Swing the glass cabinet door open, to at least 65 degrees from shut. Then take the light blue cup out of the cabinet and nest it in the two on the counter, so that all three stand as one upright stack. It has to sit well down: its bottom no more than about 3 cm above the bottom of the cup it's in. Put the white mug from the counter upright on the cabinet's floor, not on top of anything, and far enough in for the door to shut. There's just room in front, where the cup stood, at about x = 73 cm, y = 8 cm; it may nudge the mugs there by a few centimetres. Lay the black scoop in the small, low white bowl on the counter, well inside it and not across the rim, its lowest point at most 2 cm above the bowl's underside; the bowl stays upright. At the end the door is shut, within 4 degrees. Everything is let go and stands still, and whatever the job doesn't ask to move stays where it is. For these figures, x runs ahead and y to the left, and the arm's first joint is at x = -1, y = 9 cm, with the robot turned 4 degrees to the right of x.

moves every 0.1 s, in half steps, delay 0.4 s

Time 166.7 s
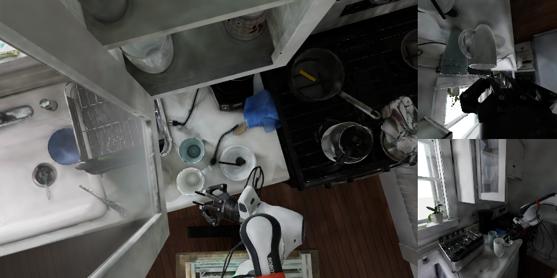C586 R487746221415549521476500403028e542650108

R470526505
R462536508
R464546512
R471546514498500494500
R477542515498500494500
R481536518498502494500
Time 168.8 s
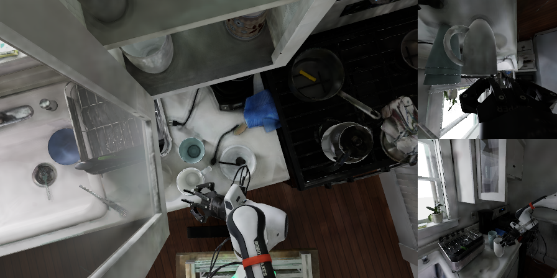C586 R477754222414548521476500403028e542647119

hold
R503496498
R503496498
R503496498
R503496498
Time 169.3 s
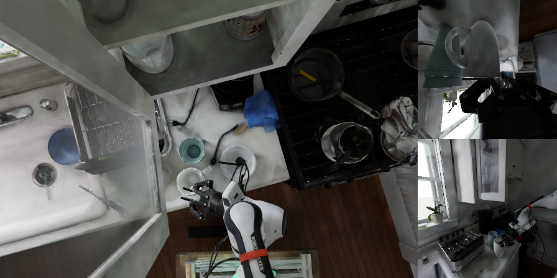C586 R476756224415549520477500403028e541647122

R503496498
R503496498
R503496498
R503498498500500500472
R502498496500500500472
R502500496500500500475
R502502496500500500484
R502502496498500501492
R501502494498500501492
R501502494498500501492
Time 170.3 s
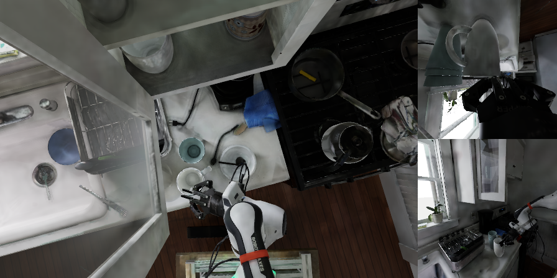C586 R476755224415549521477500403013e541647121

R501502494
R501502494
R501502497
hold
R504474495506500498492
R507444493512500497492
R522404493514502496492
R532364498515504497492
R545334504512506499493
R535360503511504502493
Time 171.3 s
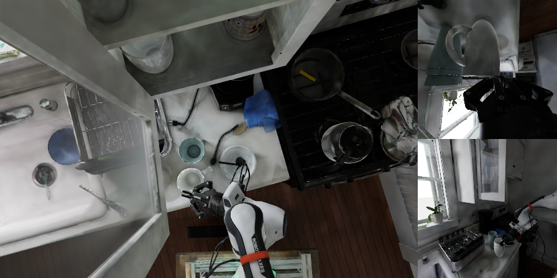C586 R477755223415549521477501403009e541648119

R537356502508504504493
R539354508505506504493
R545340518503506505493
R550324539505510504493
R533358536505508504493
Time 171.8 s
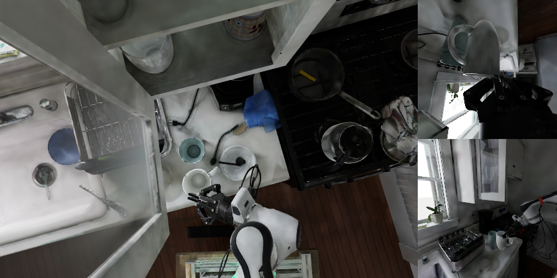C586 R483738223417551525475506403008e543653101

R533360546504508502493
R532360556502510503493
R540346572502512503493
R529372562502508503493
R531368568501508502493
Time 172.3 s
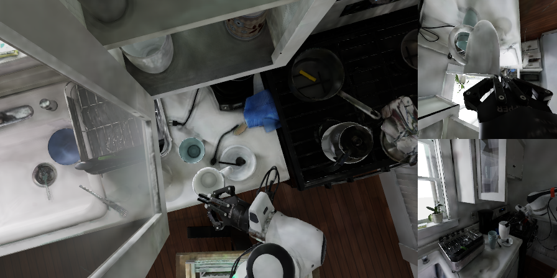C586 R492716226419550530470507405008e543658090

R532364577499510503493
R534348588499514503493
R522374574501510502493
R522370577501510502493
R517362580500512500493
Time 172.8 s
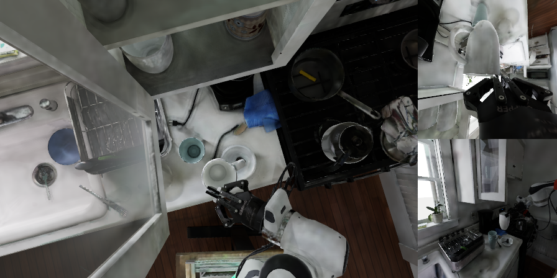C586 R499698233421549537462508408008e541658090

R516344590500518500493
R509370575501512502493
R500364579501516502493
R494360585500518500493
R488342594502524499493
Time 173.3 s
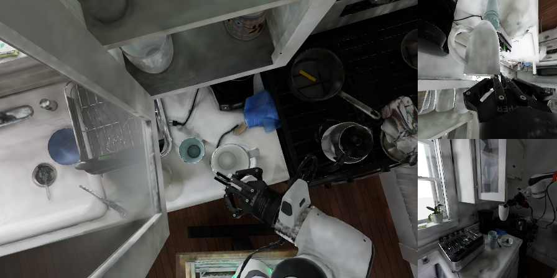C586 R505679243425549544453507412008e541655096

R486368581504520499493
R481362584504522499493
R481356591504524499493
R484380578504520499493
R480364585506522501493
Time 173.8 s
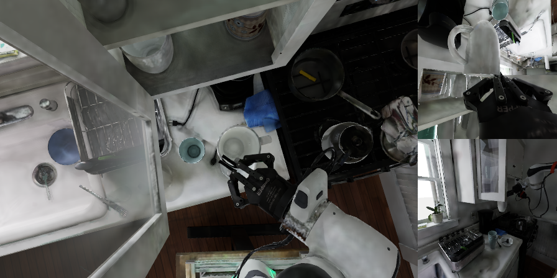C586 R507658253430550552443506418008e540652103

R471370608506524501493
R474392594506520501493
R462392614507520503493
R463410608507518503493
R465420602507516503493
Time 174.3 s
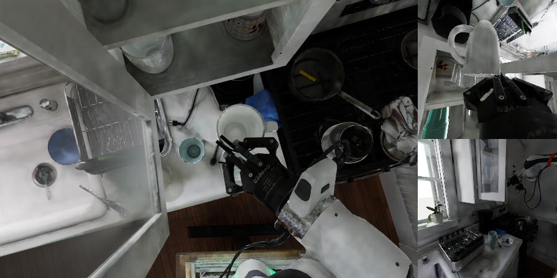C586 R505642263438551560433506426008e538649111

R467430589508512504493
R472436574508508504493
R477440563508506504493
R478442553509506503493
R477444549509504503493
